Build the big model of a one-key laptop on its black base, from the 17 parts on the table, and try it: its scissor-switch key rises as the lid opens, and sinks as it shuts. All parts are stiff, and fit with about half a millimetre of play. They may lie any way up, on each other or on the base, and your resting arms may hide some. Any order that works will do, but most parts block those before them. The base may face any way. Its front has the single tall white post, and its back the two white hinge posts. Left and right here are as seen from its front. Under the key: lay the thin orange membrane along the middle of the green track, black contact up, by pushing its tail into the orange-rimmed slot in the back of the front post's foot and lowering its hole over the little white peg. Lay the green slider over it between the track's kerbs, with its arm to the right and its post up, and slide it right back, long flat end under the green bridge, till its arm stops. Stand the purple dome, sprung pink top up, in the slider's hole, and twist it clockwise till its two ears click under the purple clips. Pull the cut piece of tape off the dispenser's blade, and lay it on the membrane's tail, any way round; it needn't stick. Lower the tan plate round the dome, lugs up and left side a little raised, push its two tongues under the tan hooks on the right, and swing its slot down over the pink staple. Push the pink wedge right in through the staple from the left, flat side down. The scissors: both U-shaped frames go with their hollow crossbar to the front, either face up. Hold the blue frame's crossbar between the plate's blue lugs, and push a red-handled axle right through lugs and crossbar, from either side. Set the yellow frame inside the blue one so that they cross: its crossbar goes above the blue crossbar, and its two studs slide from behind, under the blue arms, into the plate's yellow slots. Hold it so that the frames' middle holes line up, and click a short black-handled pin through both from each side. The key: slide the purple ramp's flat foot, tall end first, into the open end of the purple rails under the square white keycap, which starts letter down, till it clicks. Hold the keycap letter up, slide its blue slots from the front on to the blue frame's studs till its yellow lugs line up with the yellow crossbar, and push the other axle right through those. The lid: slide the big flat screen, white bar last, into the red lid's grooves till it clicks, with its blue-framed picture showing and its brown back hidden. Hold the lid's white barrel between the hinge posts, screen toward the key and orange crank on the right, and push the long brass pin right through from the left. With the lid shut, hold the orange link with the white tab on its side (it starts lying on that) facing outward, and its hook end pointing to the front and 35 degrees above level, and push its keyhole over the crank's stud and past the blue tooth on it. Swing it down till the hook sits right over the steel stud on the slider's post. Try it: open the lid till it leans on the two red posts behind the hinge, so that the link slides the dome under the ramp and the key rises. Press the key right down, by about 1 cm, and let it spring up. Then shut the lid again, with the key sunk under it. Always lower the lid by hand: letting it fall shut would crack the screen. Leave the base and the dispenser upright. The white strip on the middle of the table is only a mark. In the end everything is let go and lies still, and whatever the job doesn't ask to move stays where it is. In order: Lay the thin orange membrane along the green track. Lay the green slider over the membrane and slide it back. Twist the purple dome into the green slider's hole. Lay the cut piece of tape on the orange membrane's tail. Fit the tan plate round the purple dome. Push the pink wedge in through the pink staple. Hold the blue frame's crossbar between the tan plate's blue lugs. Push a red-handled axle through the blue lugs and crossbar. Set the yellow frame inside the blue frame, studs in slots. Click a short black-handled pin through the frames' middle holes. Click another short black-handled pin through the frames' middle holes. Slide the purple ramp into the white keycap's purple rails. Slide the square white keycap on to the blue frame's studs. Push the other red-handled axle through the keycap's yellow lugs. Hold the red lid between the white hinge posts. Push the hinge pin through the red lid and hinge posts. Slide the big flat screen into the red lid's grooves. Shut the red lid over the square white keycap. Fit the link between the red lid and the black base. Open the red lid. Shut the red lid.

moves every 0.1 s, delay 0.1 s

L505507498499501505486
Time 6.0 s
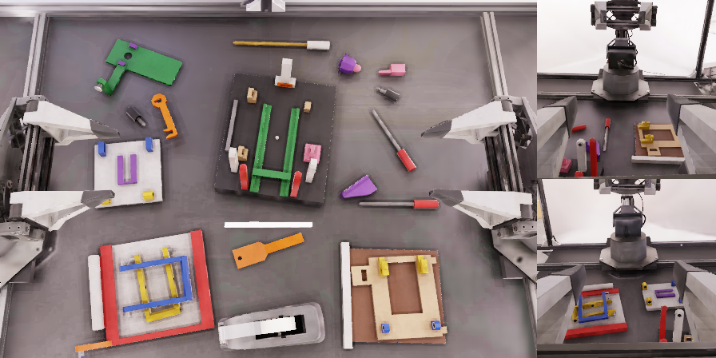C573 R550623290400492500500501600061 L466620290600492501501495400061

L509515495497502511486
L515523495496502517492
L517524494495502519500
L518523495494501520500
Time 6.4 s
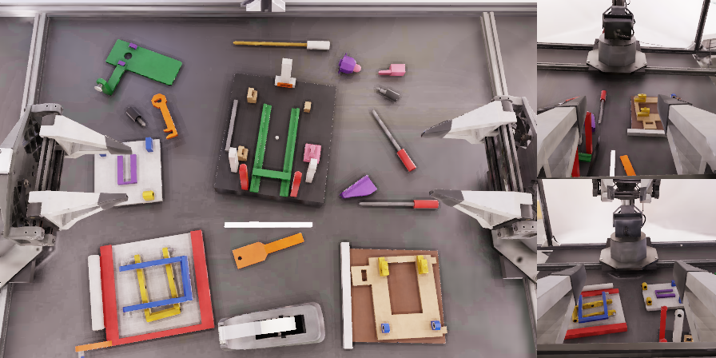C573 R550623290400492500500501600061 L470629289599511499500492400048

L518523496494501520500
L519522494495501520500
L519521492495501520500
L519520492495501520500
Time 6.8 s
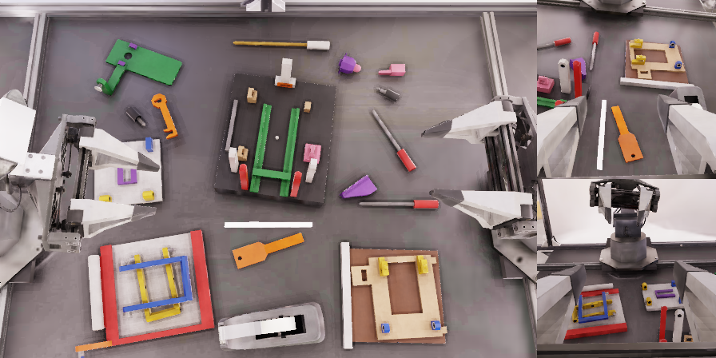C573 R550622290400492500500501600061 L475639287593537497502486401048

L518521493496500520500
L517521494496499521500
L518521494497500520500
L518521494498499520500
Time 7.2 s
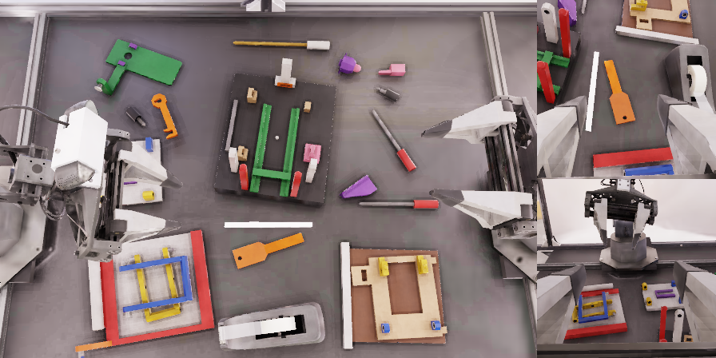C573 R550622290400492500500501600061 L480650285579560495506483402048

L518520494497498520500
L518519494498498520500
L518520494498498520500
L519519494498498519500
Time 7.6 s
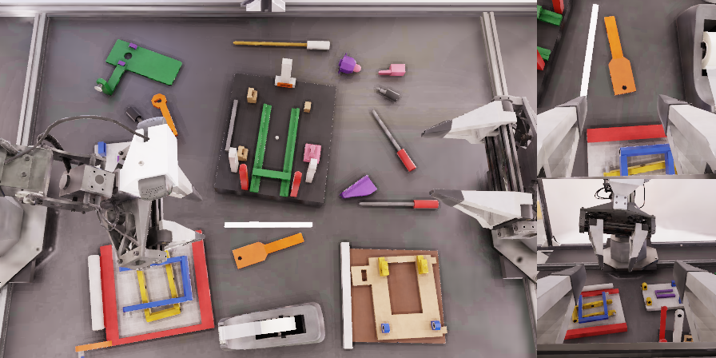C573 R550622290400492500500501600061 L486660283560580494513483402048

L519519494499498519500
L518520493499497519500
L519519493499497519500
L519520494500496519500
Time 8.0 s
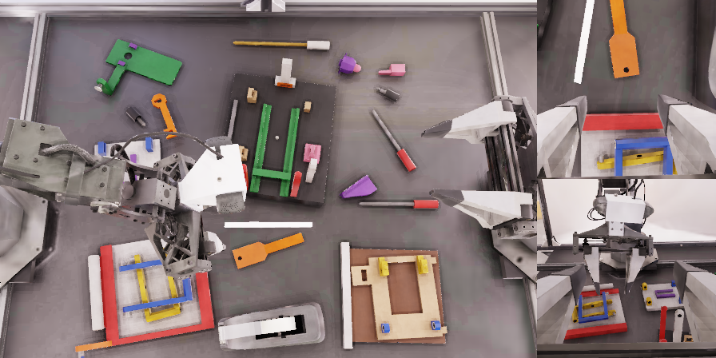C573 R550622290400492500500501600061 L491670281537593495520487403048

L520519495500496518500
L514510495500497511500
L513506496501498509500
L514505496501498508500
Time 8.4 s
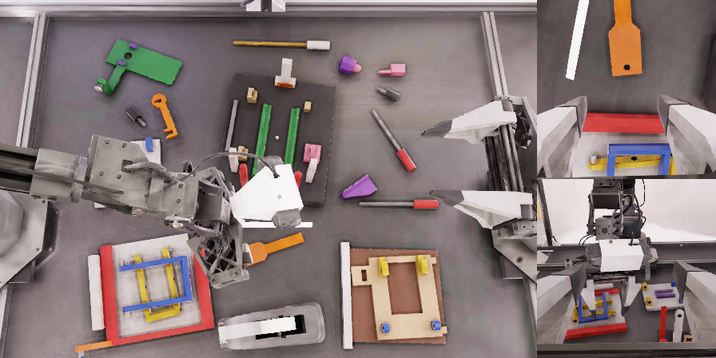C573 R550622290400492500500501600061 L495678279518598496526492404048

L513504496501498508500
L512502497501497506500
L510500498500497504500
L509497498500498503500
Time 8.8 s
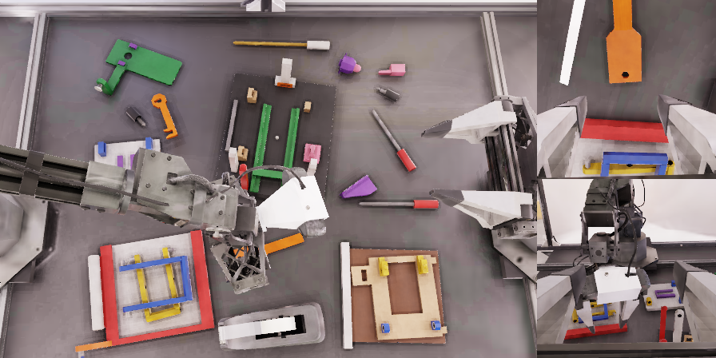C573 R550622290400492500500501600061 L498683278506600498529496404048

L508495498500498502500
L508495498500498502500
L509494497500498501500
L507493498
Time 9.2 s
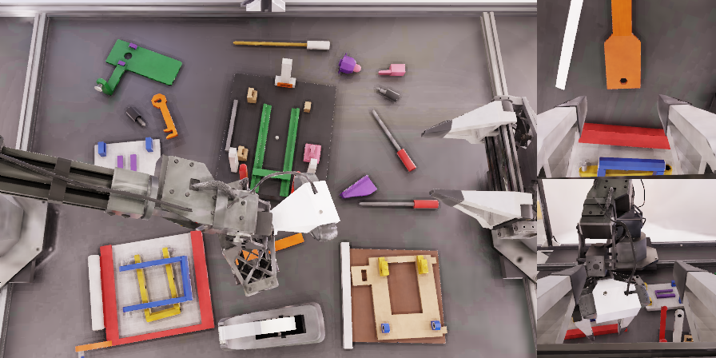C573 R550622290400492500500501600061 L499686278500600498530499405048

L506490500
L504489501
L504488501
L504488500
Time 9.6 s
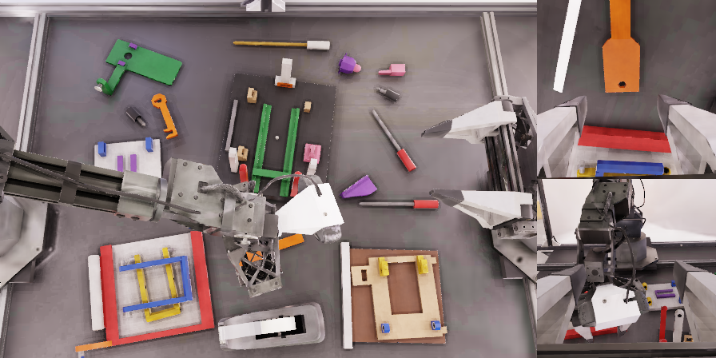C573 R550622290400492500500501600061 L500687278499600499530499405048

L504488500
L504488500
L504489501
L503489500
L503490501
L503491500
L502491501
L503490500
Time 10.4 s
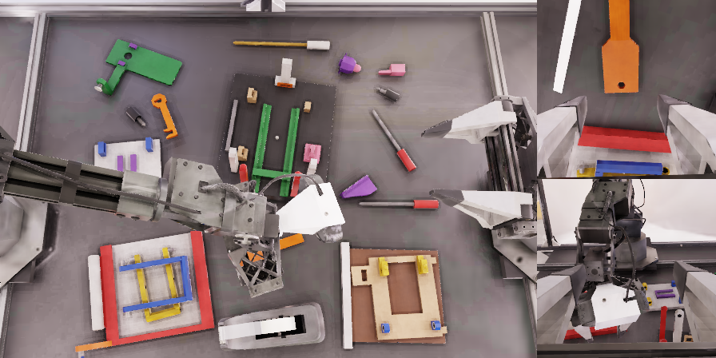C573 R550622290400492500500501600061 L500686278500600498530499405048

L502493500
L502493500
L502493500
L501493500
L502493500
L501494500
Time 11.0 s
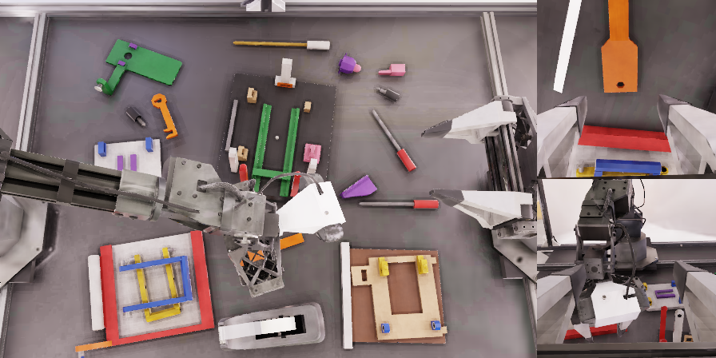C573 R550622290400492500500501600061 L500685278500600498531498405048

L501495501
L501496500
L502495500
L501496500
L500496500
L501496500
L500496500
L500497500
L501496500
L500496500
L499505501501499500500
L499515501
L498526502
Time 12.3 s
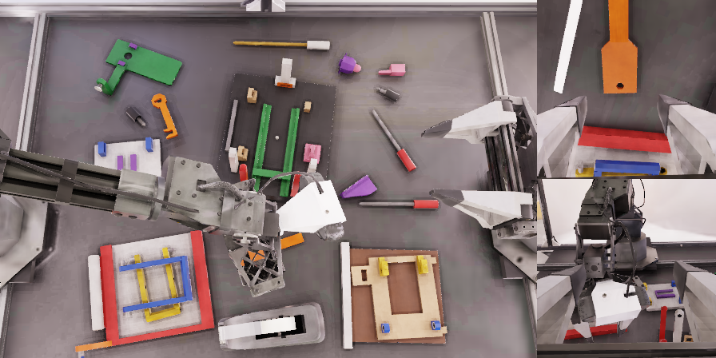C573 R550622290400492500500501600061 L501685278502600499531498405048

L496535503
L495532503501499503500
L495528504501499503500
L494526503
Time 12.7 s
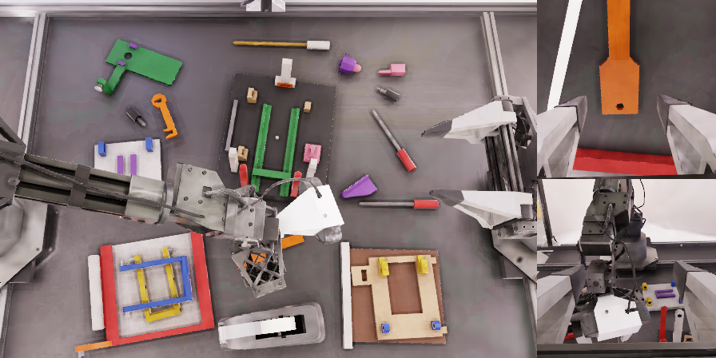C573 R550622290400492500500501600061 L502693278503600499532498405048

L494524503
L494522503
L493520503
L494518503
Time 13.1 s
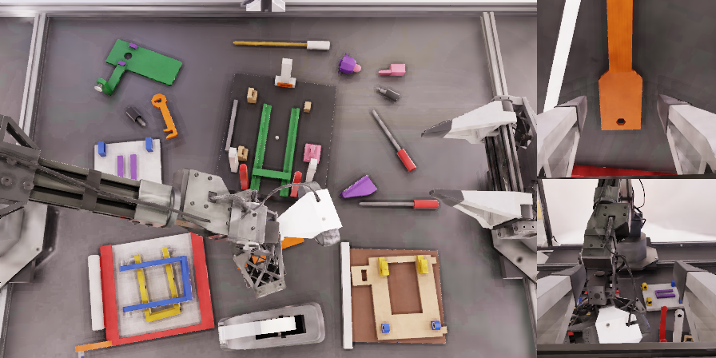C573 R550622290400492500500501600061 L502698278503600499532498405048

L493516503
L495511503
L497506502500499501500
L496505501
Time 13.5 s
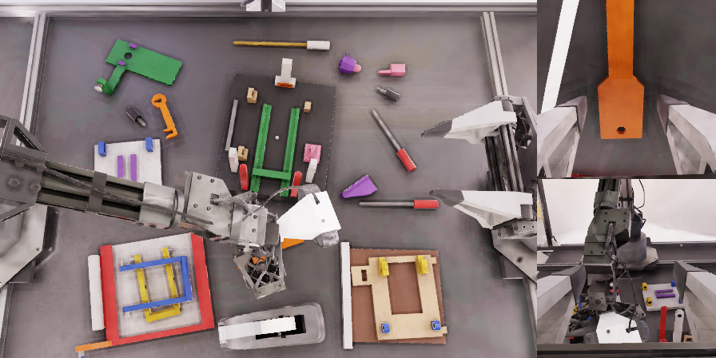C573 R550622290400492500500501600061 L502700278503600499532499405048

L496505500500500501500
L496505501
L495506501
L495506501
L495505501
L495505501
L496505501
L496504501
L496504500
L496505501
L496505501
L496505501
L496505501
L495505501
L496504500
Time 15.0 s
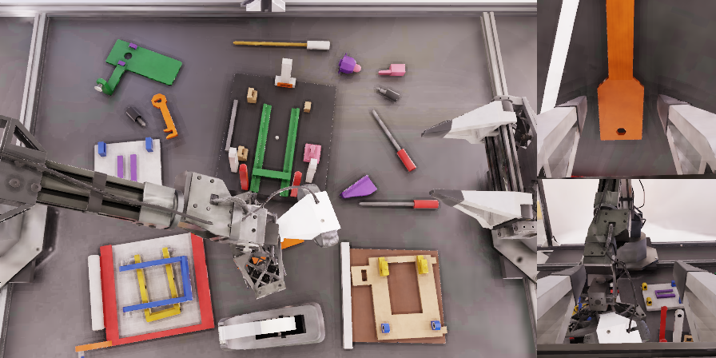C573 R550622290400492500500501600061 L502700278503600499532498405048

L497503500
L497503500
L497503500
L497503501
L497504500
L498503500
L498503501
L498503500
L498503501
L495506502
L494508503500500502500
L493510504
L495508504
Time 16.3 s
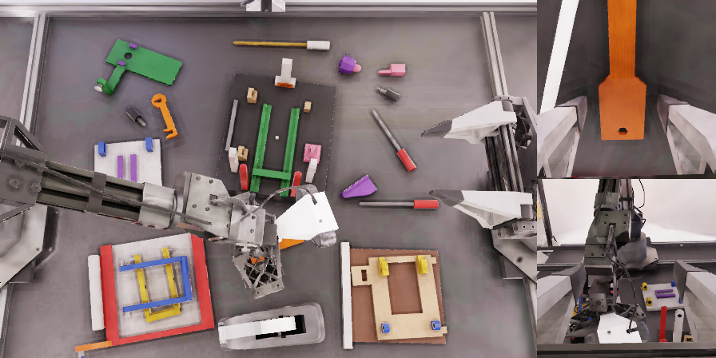C573 R550622290400492500500501600061 L501701278502600499532498405048

L495506504
L498503502
L499502500
L499502501
hold
L501502501
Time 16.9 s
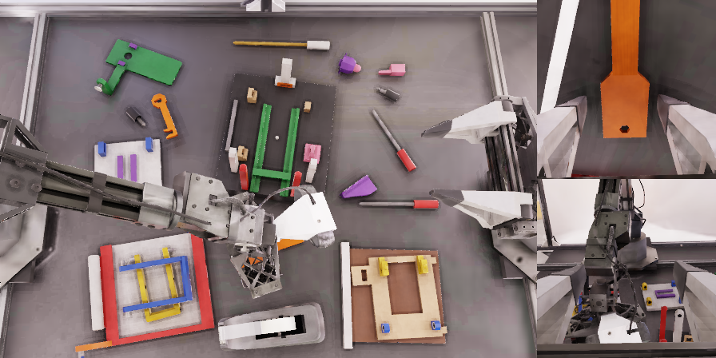C573 R550622290400492500500501600061 L500701278501600499532499405048

L501502500
hold
hold
L501502501
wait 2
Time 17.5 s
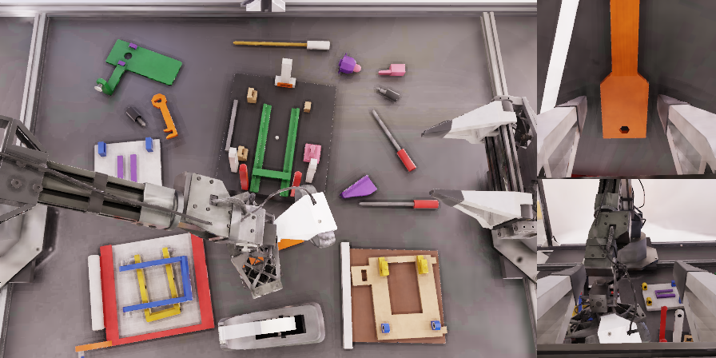C573 R550622290400492500500501600061 L501701278501600499532499405048

L501501501500500499471
L499502501500500500471
L500501500500500500483
L499501498500500500488
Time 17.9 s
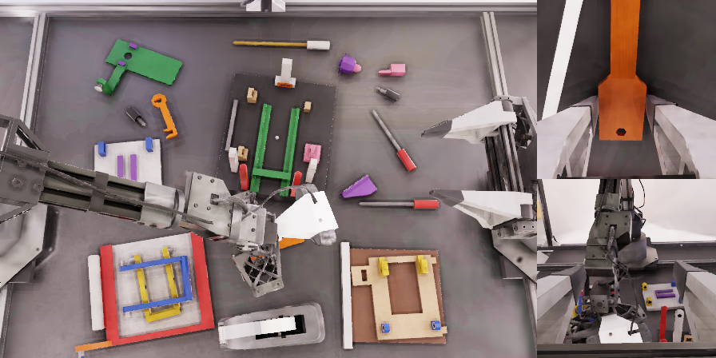C573 R550622290400492500500501600061 L501701279502600500532499405032

L499502499500500500488
L499501499500500500488
hold
L499501498
L499502499
hold
L499502499
hold
L499502499
L498501498
L499501498
L498502498
L499501499
hold
L498501498
L498501499
L498502498
R496499502506501498467 L499491498
R492499505512503496467 L500480499
R488497507517503494480 L497468500
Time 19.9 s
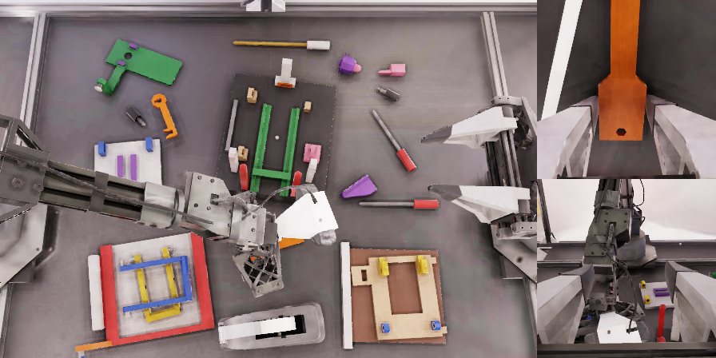C573 R549624290400495500501494600032 L500701279500600500532500405032

R487493507518503494500 L497456500500500497490
R486493507520503493500 L494453502496498491490
R486493505520502493500 L489457503492497486490
R487494505517502494500 L484458504491497485490
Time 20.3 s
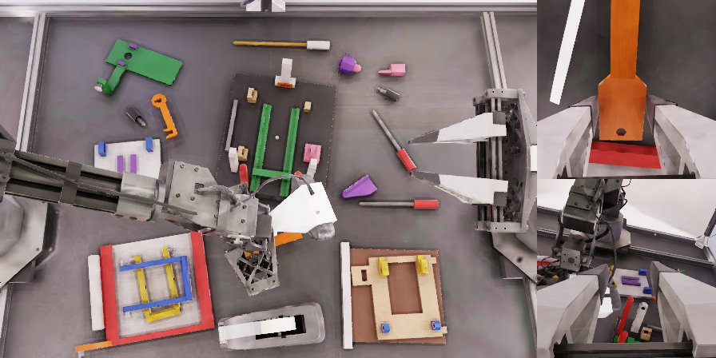C573 R545624292400505503501469595029 L498688278507600495533493406032

R488493505515502495500 L481459505491497486490
R490493504512502496500 L481462502491498487490
R491492505511502496500 L481462502491498487490
R490492505511502496500 L480463501491497487490
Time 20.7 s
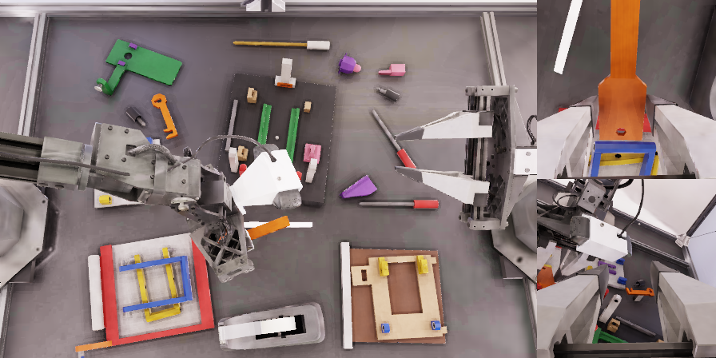C573 R542624294401511505498451587029 L493675280523596485534478409032

R490491506511503496500 L480464501491497488490
R490492506511500497500 L480464501492498488490
R494492503506500499500 L486476501494498492490
R496493501 L492489501497499496490
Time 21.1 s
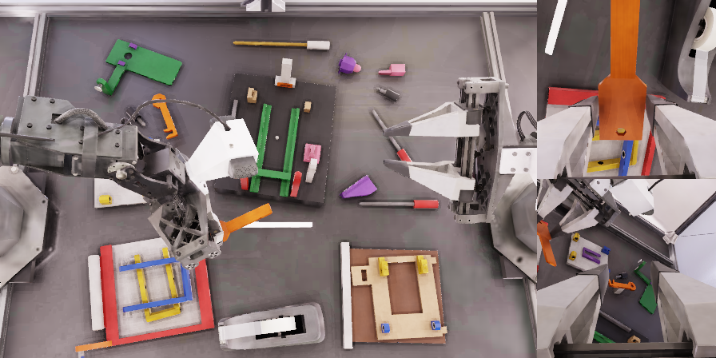C573 R539623295402516506495440580029 L487663280537590477532464412032

R498492501 L496499500
R498493501 L497501500
R499492500 L498500501
R499492501 L498501501
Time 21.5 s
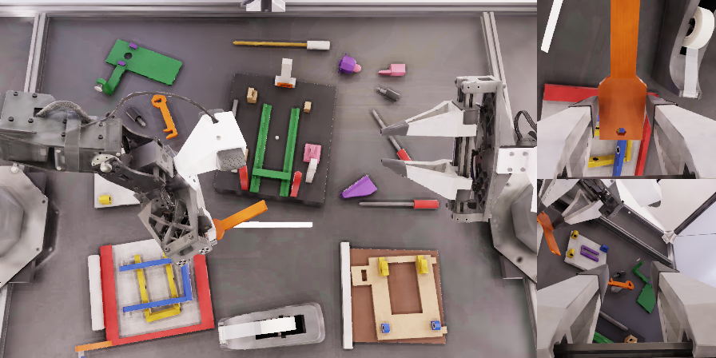C573 R539624295402517506495439579029 L487662280538590476532463413032

R499493501 L498501501
R499491501 L498501501
R499491501 L498501500
R499491500 L498501501
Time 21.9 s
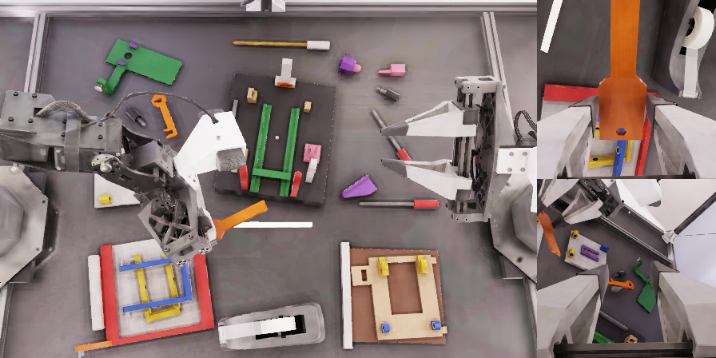C573 R539624295402517506495439579029 L487663280538590476532463413032

R499493500
R499492501
R498491501
R499492501
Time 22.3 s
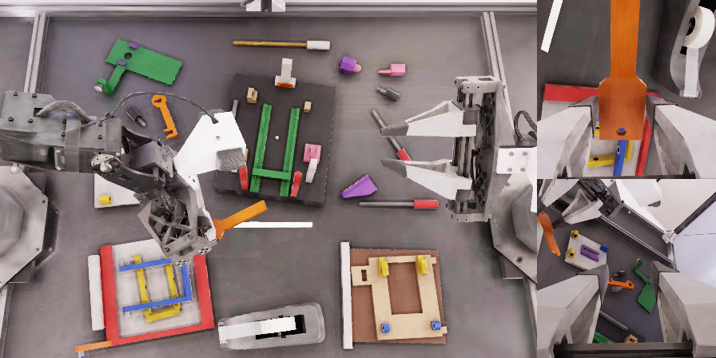C573 R539624295402517506495439579029 L487663280537590476532463413032

R499492501
R499492501
R499492501
R495492500507499499500 L502496505497499496490
R492492499514498496500 L504491509493498491490
R489492502518498494500 L506486512490496486490
R487491506520499494500 L508484514488495484490
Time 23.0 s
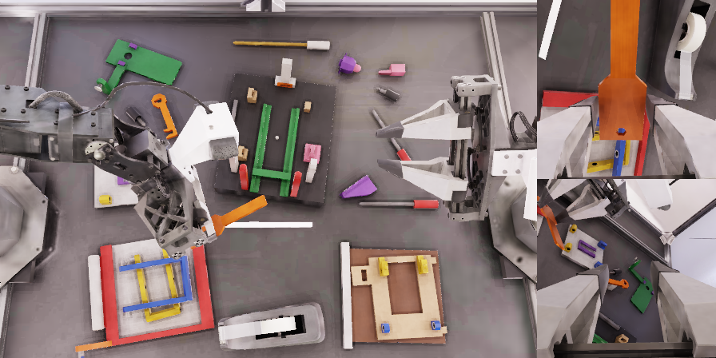C573 R537624295402521505488430570029 L488660282546584471529455415032

R486490508520499493500 L509482512487496483490
R486488510521500493500 L509483512486496484490
R486488508521499493500 L509484511486496484490
R486487506521498494500 L509483511486496484490
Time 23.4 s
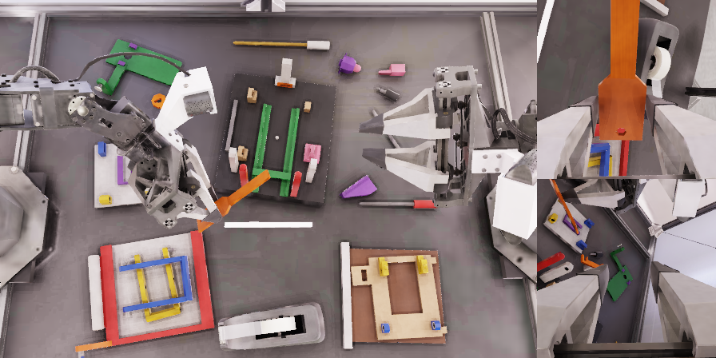C573 R533623299405530510479417551029 L491654287563567462520438424032

R486487505520498494500 L509484510485496484490
R487487504519498494500 L509483510485497484490
R487486504519498495500 L509484511485497484490
R487487504519498495500 L509485511484497484490
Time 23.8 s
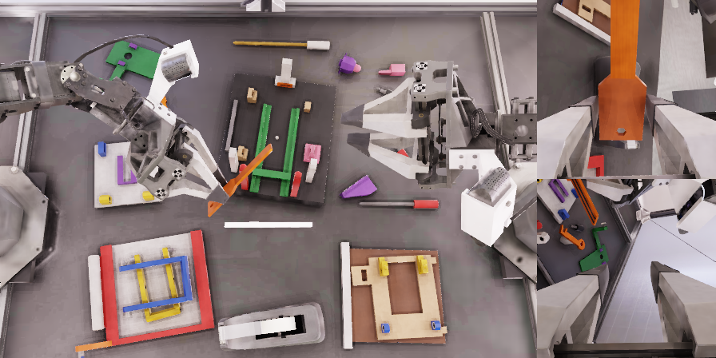C573 R528622302409537516469410530029 L494648291577546456508425434032

R486487504519499495500 L509485511484497484490
R486487503520499495500 L509484510484498484490
R487486503520499496500 L509485511485498484490
R488485504520499497500 L509484511485498483490
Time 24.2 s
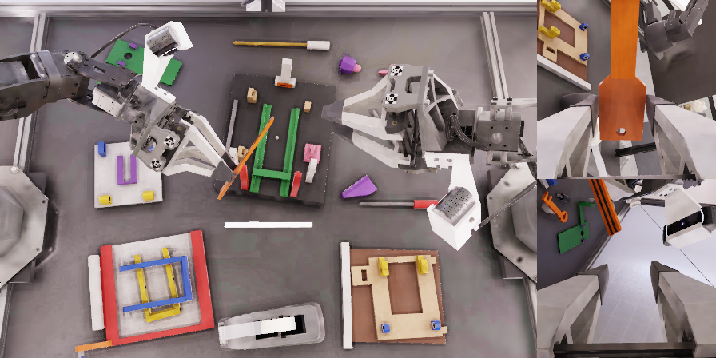C573 R524621304412541525460409507029 L497642295585523453493415447032

R488485504520500497500 L509484512485498483490
R488486504521500497500 L508484512484498483490
R489487503519501498500 L508482513485498482490
R491487503516501499500 L508482513486498483490
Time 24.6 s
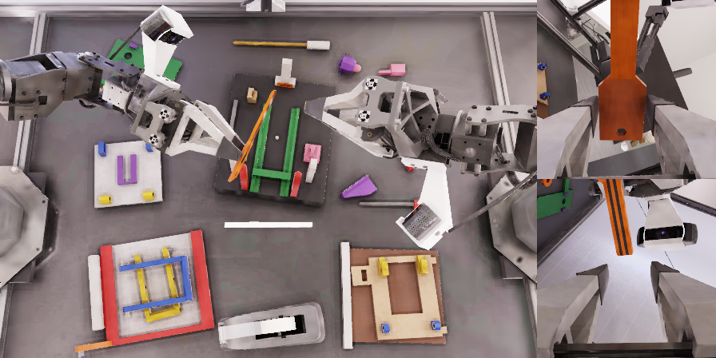C573 R519620306415540535453413485029 L500636300589497454477411461032

R494486502511501500500 L506488508490499488490
R497487501505500502500 L505488506491499488490
R500489500 L506487505491500488490
R501489500 L506486504492500488490
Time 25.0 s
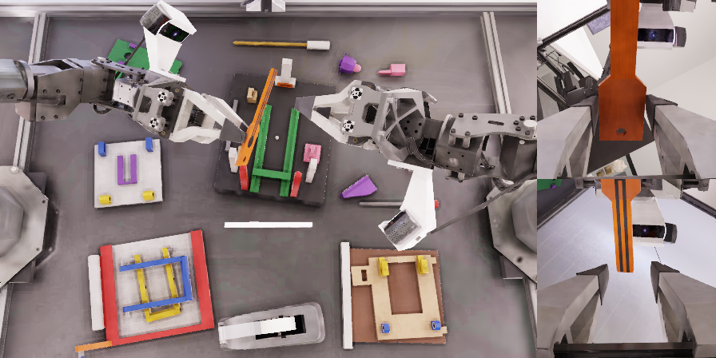C573 R518620307416538539451416477029 L501633303588480458466411470032

R501488501 L505488500495501491490
R501489500 L505489500496501492490
R502489500 L504489500495501491490
R502489501 L504488502495501491490
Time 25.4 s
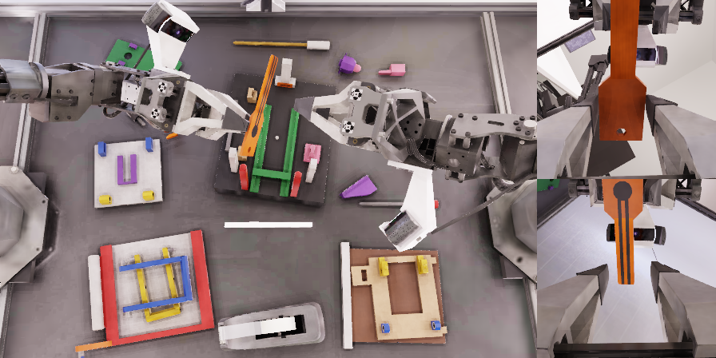C573 R518620307416538538451416477029 L502630305587470461459412475032

R502490501 L504489501495501491490
R502490501 L503492500497501494490
R501490500 L502494498499501496490
R501489501 L502495497
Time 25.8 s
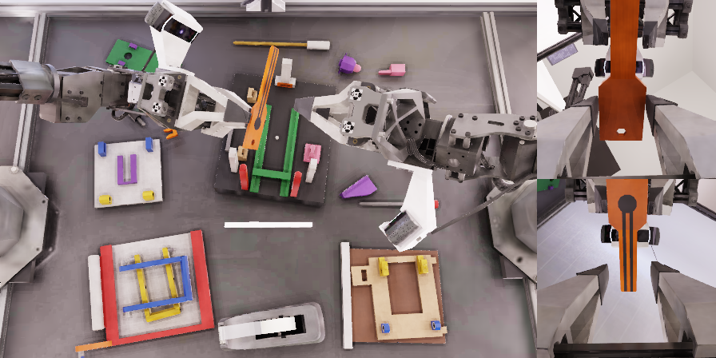C573 R518620307416538538451416477029 L503629306586464463455413479032

R502489500 L502495497500501497490
R502489501 L501496496500501497490
R502489501 L501496496500502497490
R502489501 L501496496
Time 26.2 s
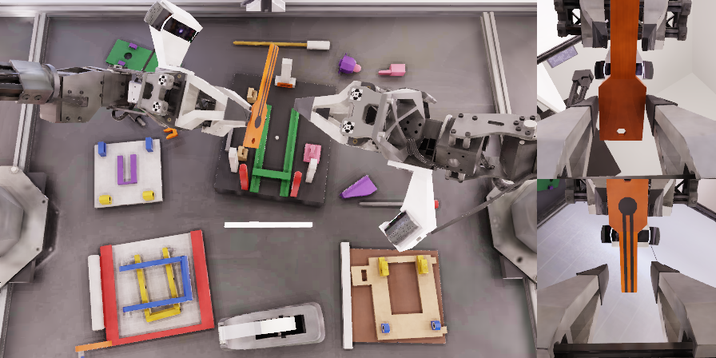C573 R518620307416538538451416477029 L503629306586464463454414478032

R502490500 L501496497
R502490500 L502496496
R502490500 L502496496
R502489501 L501496496
R502490501 L501496497
R501491500 L501496496
R501491501 L501497496
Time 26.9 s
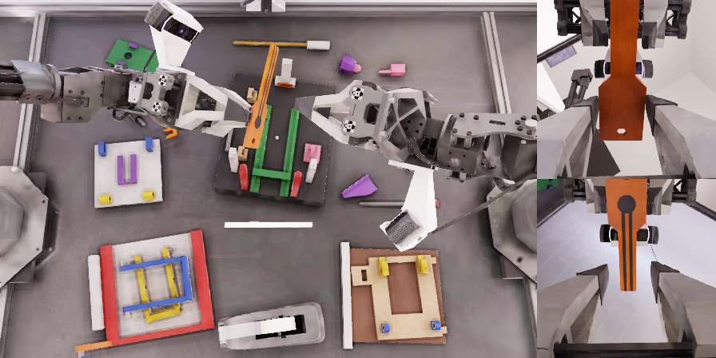C573 R518619307416538538452416477029 L503629306585464463454414479032

R501490500 L501496496
R501491501 L501496496
R501491501 L501496496
R501491500 L501497496
R501491500 L501497496
R501491500 L502497497
R501490501 L501497498
R501491501
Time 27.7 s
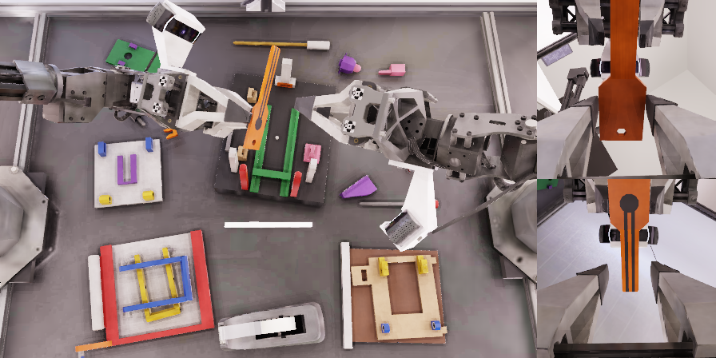C573 R518619307416538538452416477029 L503628306584462462453414479032

R501491501 L500498500
R501491500
R501491500
R501493500
R501495501
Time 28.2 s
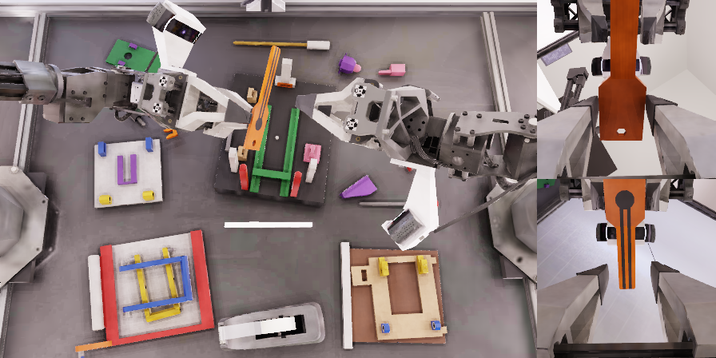C573 R518618307415537538452415477029 L503628305584462462452415479032

R500496500
R500496500
R500496500
R500497500
R500496500
R500497500
R500497500
R500497500
R500497500
R500497500
R500497500
L501501500
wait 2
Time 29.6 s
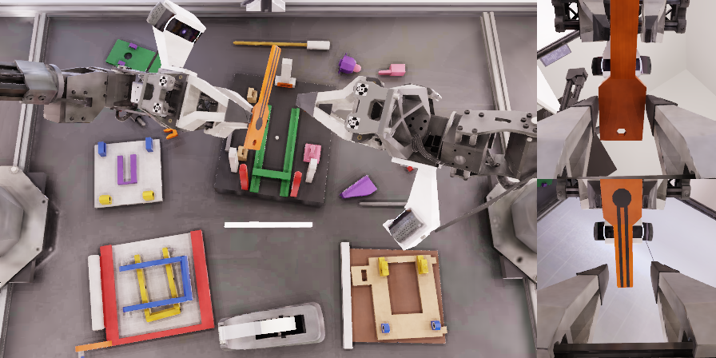C573 R518617307415536539453415477029 L504628305584462462452415479032

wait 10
R500503500500501499500
R500506499
R501507500501502499500
R500508498
R500509497
R500509497
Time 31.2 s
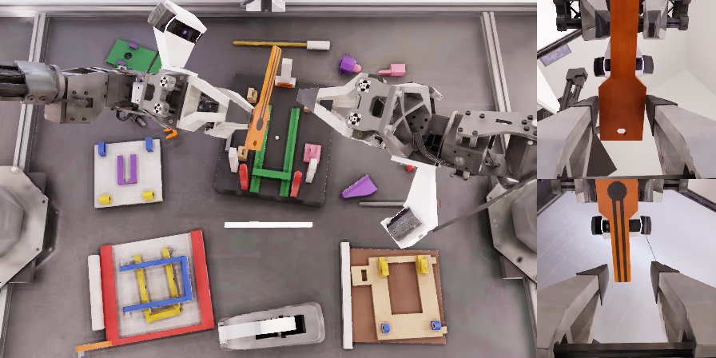C573 R518617307415535541454414477029 L504628305584462462452415479032

R501509498
R500509498
R500509498
R501508498
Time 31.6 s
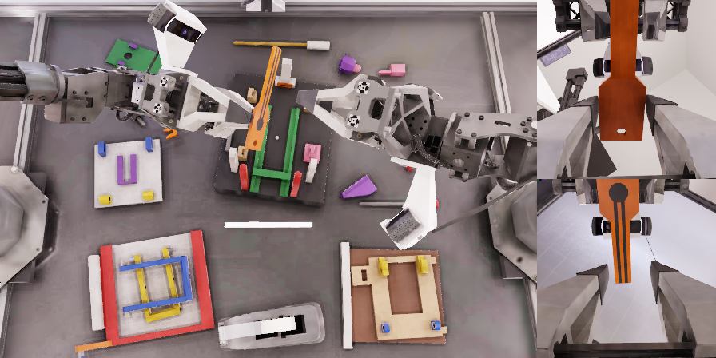C573 R518617307416535541453414477029 L504628305584462462452415479032

R501507498
R501507499
R501506498
R500506498
R500506498
R500506498
R500506498
R501506499
R501506498
R500506498
R500506498
R501507498
R501505498
R501506499
R493508502
R487510505
R480512509
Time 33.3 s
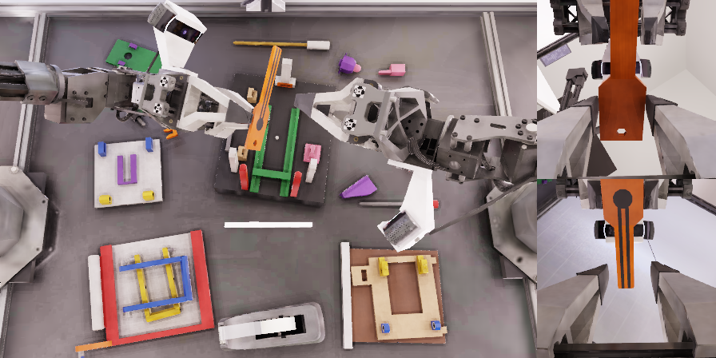C573 R516620307416537540452415477029 L504628305584462462452415479032

R478511512500501499500
R482507510
R484505509
R486503508
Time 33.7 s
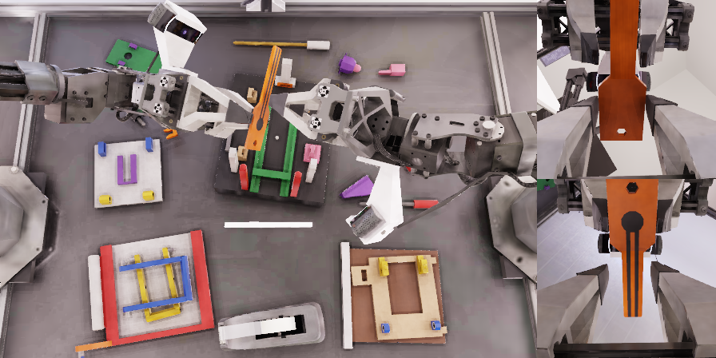C573 R510623310416537540451416477029 L504628305584462462452415479032

R488503508
R490501507
R492500506
R492501505
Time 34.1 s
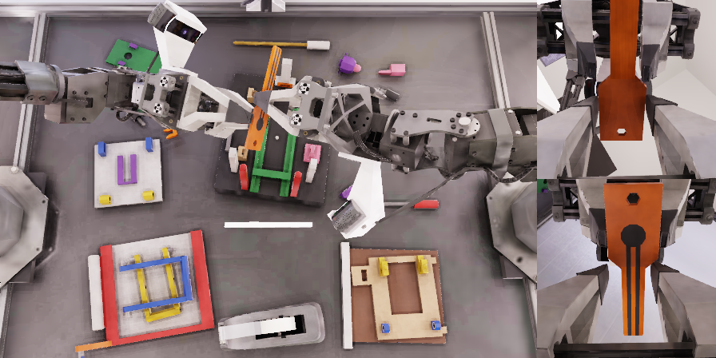C573 R506625311416537540451416477029 L504628305584462462452415479032

R494499505
R497500505
R500500504500501499500
R501499502
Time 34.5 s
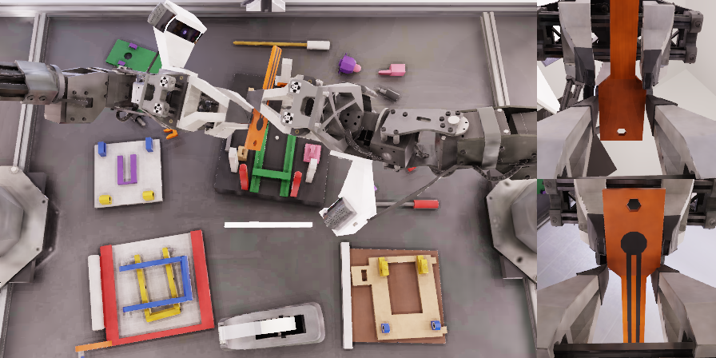C573 R505626312416538540451416476029 L504628305584462462452415479032

R500499501
R500497501
R499497500
R500497501
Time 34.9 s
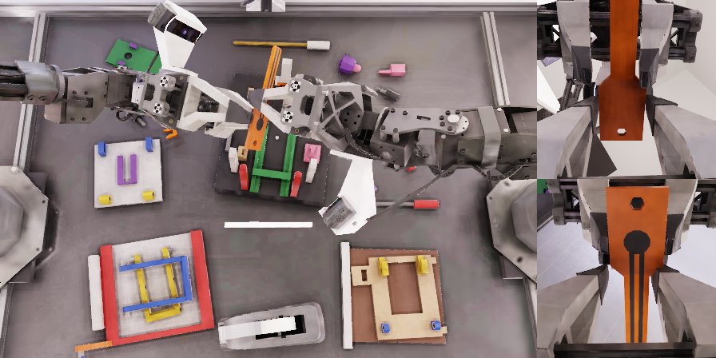C573 R505626312417538541450416477029 L504628305584462462452415479032

R500497500
R500498500
R500497500
R499498500
R500498500
R500498500
R499498500
R500497501
R500498500
R499498500
R500493502500499502500
R500488503500499503500
R500488503
R501489504
R501495502
